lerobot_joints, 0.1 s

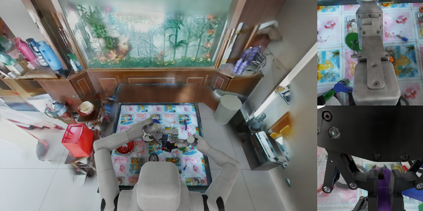R joints 65 42 -97 -77 54 -7 45, 421 -26 79, -2 87 -49, 100 2 0, 16. L joints -92 25 95 -87 -54 47 -44, 421 -53 172, -1 -48 -88, -100 1 0, 11. Camera -72 14 1237, 64 0 -77, 2 -100 1
{"right_j1.pos": 65.5, "right_j2.pos": 41.9, "right_j3.pos": -96.8, "right_j4.pos": -76.7, "right_j5.pos": 53.9, "right_j6.pos": -7.4, "right_j7.pos": 44.7, "right_grip.pos": 23, "left_j1.pos": -91.8, "left_j2.pos": 24.6, "left_j3.pos": 95.5, "left_j4.pos": -87.1, "left_j5.pos": -54.3, "left_j6.pos": 46.9, "left_j7.pos": -44.3, "left_grip.pos": 16}

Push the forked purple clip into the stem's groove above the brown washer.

{"right_j1.pos": 65.5, "right_j2.pos": 41.9, "right_j3.pos": -96.8, "right_j4.pos": -76.7, "right_j5.pos": 53.9, "right_j6.pos": -7.4, "right_j7.pos": 44.7, "right_grip.pos": 0, "left_j1.pos": -92.0, "left_j2.pos": 25.7, "left_j3.pos": 95.7, "left_j4.pos": -87.9, "left_j5.pos": -54.1, "left_j6.pos": 46.7, "left_j7.pos": -44.7, "left_grip.pos": 0}
